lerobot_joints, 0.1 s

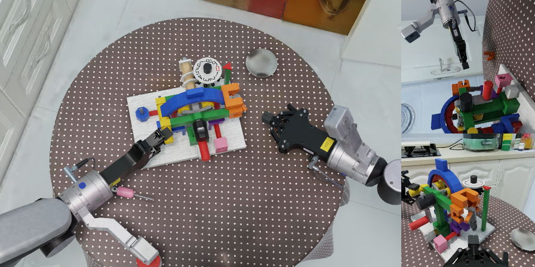R joints 52 53 -93 -75 67 -30 27, 489 -108 102, 48 86 -16, 87 -49 1, 0. L joints -35 58 81 -102 41 10 22, 433 79 122, 70 -71 -13, -4 15 -99, 16. Camera 123 -6 1075, 32 2 -95, 6 -100 0
{"right_j1.pos": 52.4, "right_j2.pos": 53.1, "right_j3.pos": -93.0, "right_j4.pos": -75.3, "right_j5.pos": 67.2, "right_j6.pos": -30.4, "right_j7.pos": 26.5, "right_grip.pos": 0, "left_j1.pos": -35.0, "left_j2.pos": 57.5, "left_j3.pos": 81.2, "left_j4.pos": -101.7, "left_j5.pos": 40.8, "left_j6.pos": 9.5, "left_j7.pos": 22.1, "left_grip.pos": 23}

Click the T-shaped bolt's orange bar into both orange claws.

{"right_j1.pos": 52.7, "right_j2.pos": 51.9, "right_j3.pos": -93.0, "right_j4.pos": -72.1, "right_j5.pos": 68.0, "right_j6.pos": -30.4, "right_j7.pos": 31.0, "right_grip.pos": 0, "left_j1.pos": -35.0, "left_j2.pos": 57.5, "left_j3.pos": 81.2, "left_j4.pos": -101.7, "left_j5.pos": 40.8, "left_j6.pos": 9.5, "left_j7.pos": 22.1, "left_grip.pos": 0}
